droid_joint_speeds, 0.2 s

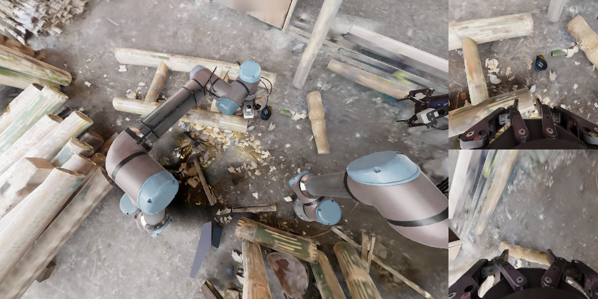R joints 34 -90 91 -94 -70 206, 466 -761 325, 31 17 -94, -94 -12 -33, 88. L joints -127 -120 -66 -77 89 -191, 499 -79 226, 7 -8 -99, -44 -90 4, 44. Camera 82 7 969, 25 3 -97, 5 -100 -2

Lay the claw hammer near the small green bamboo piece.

[0.00, 0.00, 0.00, 0.00, 0.00, 0.00, 0.00, 0.16, 0.56, -1.01, 0.38, 0.01, -0.52, 0.51]
